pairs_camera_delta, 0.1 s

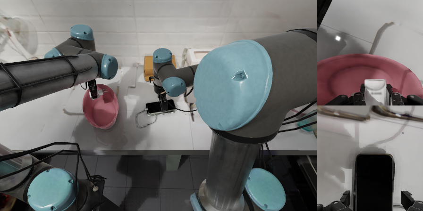R 14 -6 902, 0 61 80, 21 78 -59, 88. L -314 -59 831, -15 64 75, -35 -74 57, 37. Camera 755, 0 -61 -79

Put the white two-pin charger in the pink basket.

R: position x=+0 y=+2 z=+1 rotation rx=-0.1 ry=-0.1 rz=-0.3 | L: grip=-36
